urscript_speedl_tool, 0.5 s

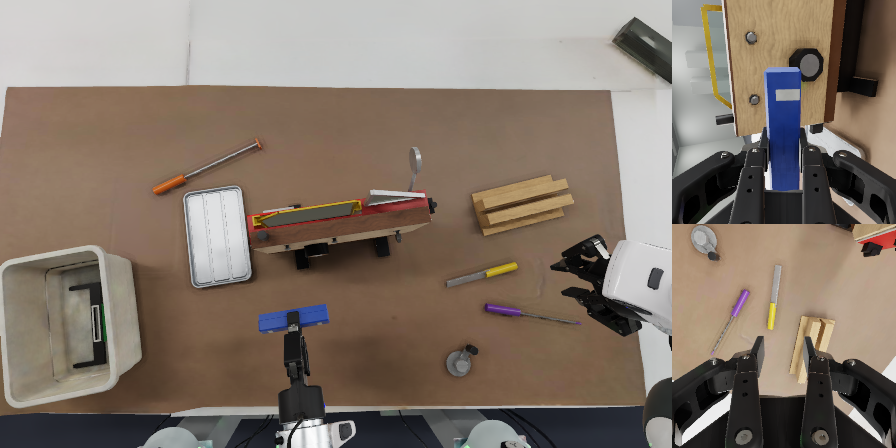R 373 551 -11, -3 100 8, -40 -9 91, 39. L -60 666 -89, -14 38 92, 6 93 -37, 27. Camera 885, 2 99 13, 100 -3 0

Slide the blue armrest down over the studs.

speedl(in_tool([0.000, 0.000, 0.000, 0.00, 0.00, 0.00]), a=5) # right
rq_move(140) # right
speedl(in_tool([0.052, -0.082, 0.081, 0.56, 0.00, 0.00]), a=5) # left
rq_move(254) # left
